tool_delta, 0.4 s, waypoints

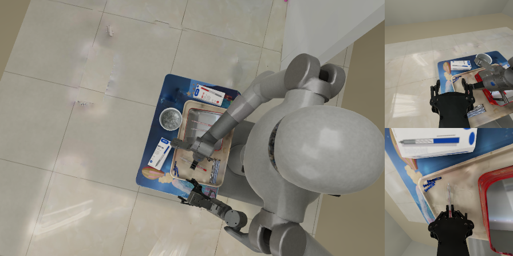R 20 1321 -14, -14 95 -27, 43 31 85, 7. L -20 1130 -119, -74 57 35, 42 -1 91, 70. Camera 1348, 1 99 13, 100 -1 0

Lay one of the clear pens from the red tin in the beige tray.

R500503510500500500513
